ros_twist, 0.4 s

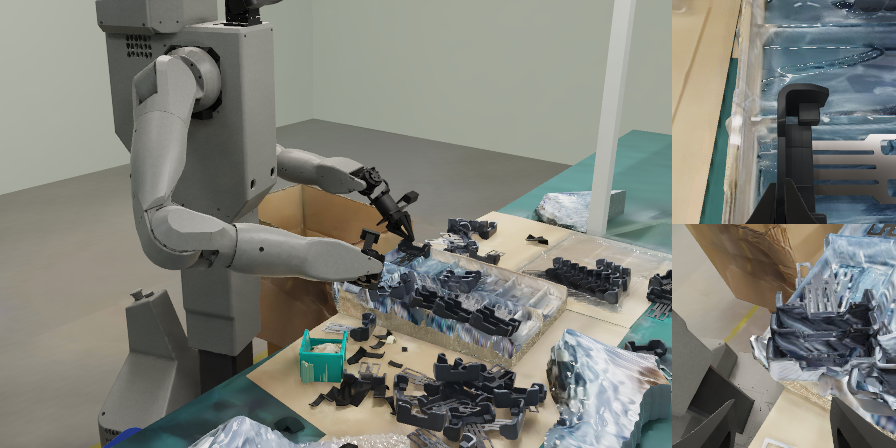R 420 -87 150, -40 79 -47, 91 28 -30, 49. L 464 295 113, 70 -21 -69, -30 -96 -1, 5. Camera 957 -1721 909, -32 88 -34, 94 34 0

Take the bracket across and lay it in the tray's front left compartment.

right_twist: {linear: {x: 0.000, y: 0.000, z: 0.000}, angular: {x: 0.00, y: 0.00, z: 0.00}}
right_gripper: {position: 0.050}
left_twist: {linear: {x: -0.005, y: -0.004, z: -0.022}, angular: {x: 0.00, y: 0.01, z: -0.01}}
left_gripper: {position: 0.000}
